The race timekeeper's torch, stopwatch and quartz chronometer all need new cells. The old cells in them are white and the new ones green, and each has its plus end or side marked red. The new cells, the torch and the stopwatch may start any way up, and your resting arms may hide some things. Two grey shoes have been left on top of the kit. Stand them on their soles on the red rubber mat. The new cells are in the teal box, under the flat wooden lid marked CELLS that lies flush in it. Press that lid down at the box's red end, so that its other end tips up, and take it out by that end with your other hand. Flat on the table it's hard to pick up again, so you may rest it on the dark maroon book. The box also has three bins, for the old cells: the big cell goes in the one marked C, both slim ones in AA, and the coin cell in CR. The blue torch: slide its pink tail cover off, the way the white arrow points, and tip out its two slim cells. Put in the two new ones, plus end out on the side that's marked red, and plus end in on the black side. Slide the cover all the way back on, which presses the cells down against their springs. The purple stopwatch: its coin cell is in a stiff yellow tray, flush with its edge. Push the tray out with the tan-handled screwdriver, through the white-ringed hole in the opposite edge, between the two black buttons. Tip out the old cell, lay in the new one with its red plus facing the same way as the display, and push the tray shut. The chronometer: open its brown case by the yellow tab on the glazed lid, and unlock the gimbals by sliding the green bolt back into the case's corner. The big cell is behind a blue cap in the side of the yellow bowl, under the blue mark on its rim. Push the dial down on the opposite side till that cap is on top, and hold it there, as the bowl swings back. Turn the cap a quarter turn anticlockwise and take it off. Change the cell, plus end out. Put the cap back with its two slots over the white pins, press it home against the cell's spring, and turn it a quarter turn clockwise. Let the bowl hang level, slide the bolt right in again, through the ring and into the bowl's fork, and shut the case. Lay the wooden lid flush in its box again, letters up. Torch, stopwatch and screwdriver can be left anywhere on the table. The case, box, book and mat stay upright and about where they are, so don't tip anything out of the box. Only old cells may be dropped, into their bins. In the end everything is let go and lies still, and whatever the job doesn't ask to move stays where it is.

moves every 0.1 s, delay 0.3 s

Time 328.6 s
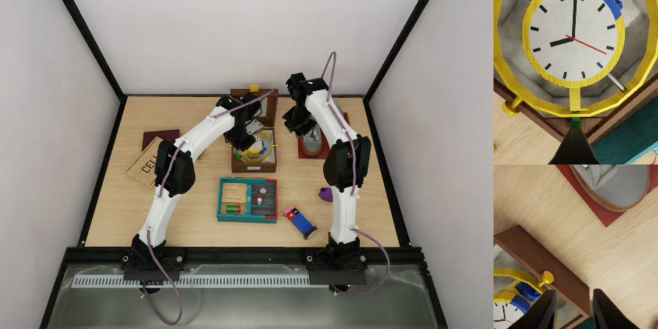C560 R547702402499600509572507431027 L498712390508599511572502430000

R499497502
R500497502
R500497502
R500498501
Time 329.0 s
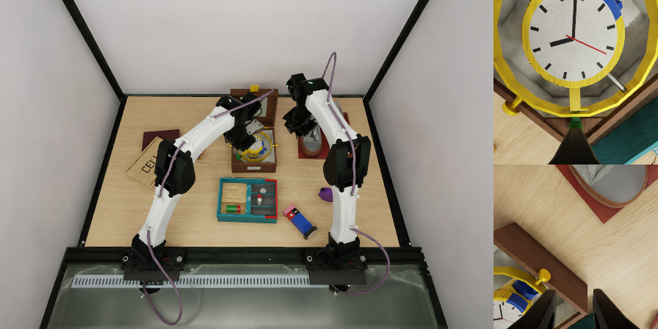C560 R547702402499600508571506430027 L498712390508599511572502430000

hold
hold
hold
L501505502
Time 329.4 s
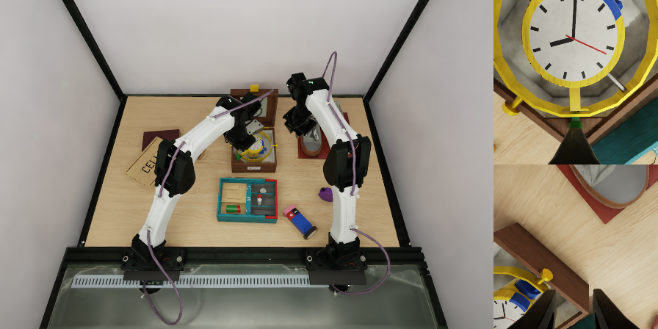C560 R547702402499600508571507430027 L498712390508599511572502430000

L502509503501499500500
L502512503
L501512502
L500515500
L499517498498499502500
L499520498498498502500
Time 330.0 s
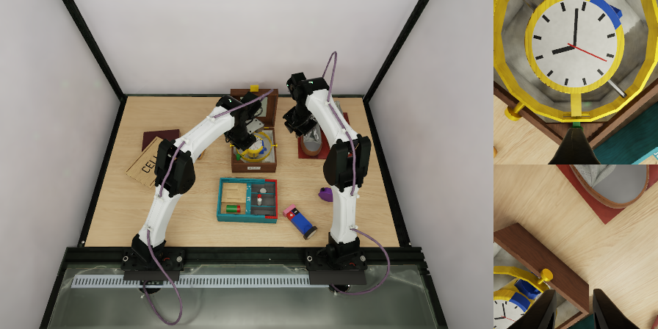C560 R547702402499600508571507430027 L499712392510599513572502431000

L499522498497498502500
L499522497497498502500
L499519497497498502500
L498518497497499502500
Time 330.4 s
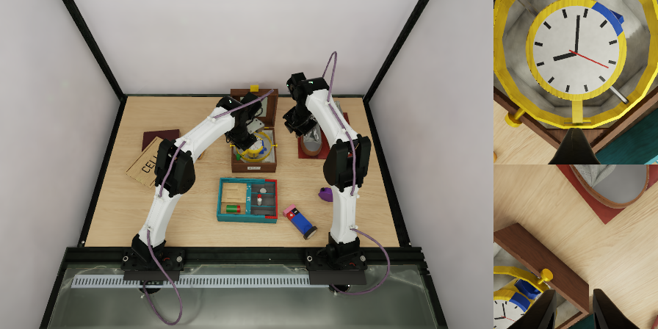C560 R547702402499600508571507430027 L499713393510599514572503431000

L498516496497499502500
L498516496497499502500
L497516495496499503500
L497516495496499503500
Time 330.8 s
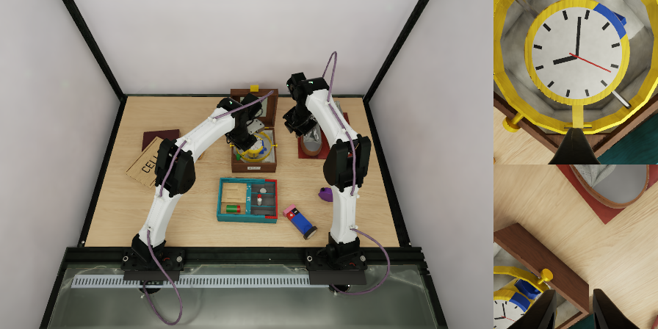C560 R547702402499600508571507430027 L500714393510598515572503431000

L497514495497499502500
L497510496498499502500
L499504498
L502497501
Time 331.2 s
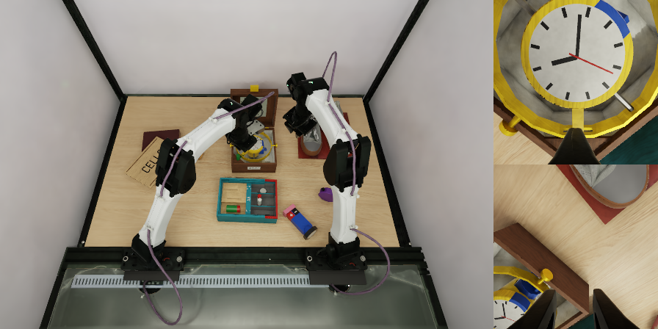C560 R547702402499600508571507430027 L499718392508599512572502431000

L502496502
L502496502
L501496502
L501496502
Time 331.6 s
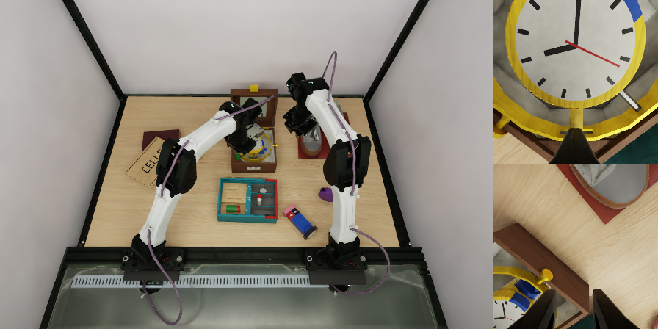C560 R547702402499600508571507430027 L499719391507599511573502431000

L501496502
L501496501
L501496501
L501497501
L501497501
L501497501
L501497501
L501497501
L500497501
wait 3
L496499496
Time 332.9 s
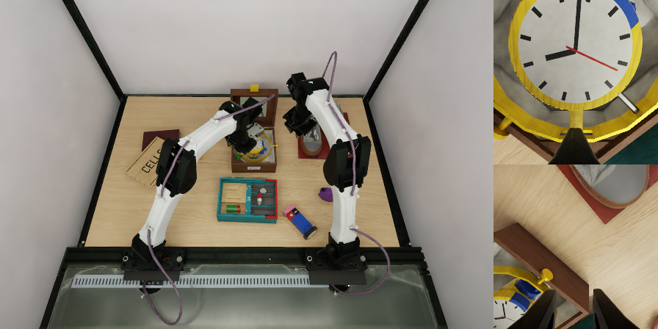C560 R547702402499600508571507430027 L499718392508599512573503431000

L492499492
L489500489
L487498487
L489495490
L491497492
L491500491
L490502490
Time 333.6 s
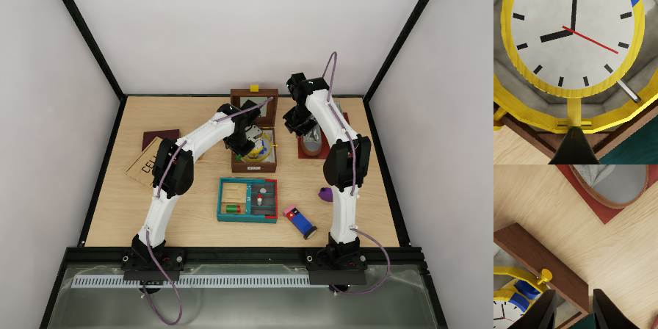C560 R547702402499600508571507430027 L497718389508599512573503431000

L488503488
L487502486497500502500
L488502488497500502500
L490503490497500502500
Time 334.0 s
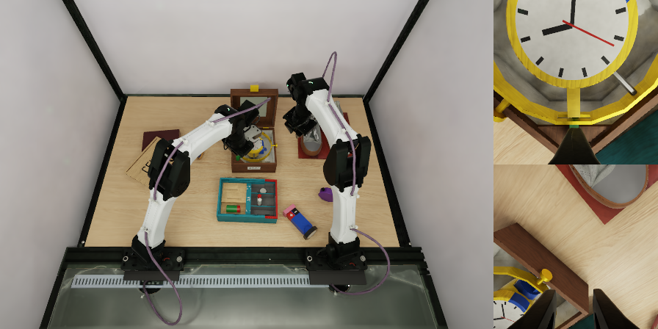C560 R547702402499600508571507430027 L497717388510598514573503432000

L491504491497500502500
L491504491497500502500
L491504491496500502500
L491503492496500502500
